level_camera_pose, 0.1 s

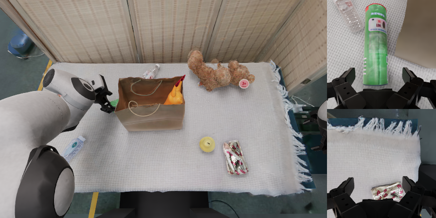R 532 627 163, 0 100 0, 0 0 -100, 85. L -256 791 380, 40 90 16, 39 -1 -92, 85. Camera 892, 0 92 39, 100 0 0
R633657291500600500500500400085 L436698345540590516539499408085

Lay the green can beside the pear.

L436699347541589519541500409085
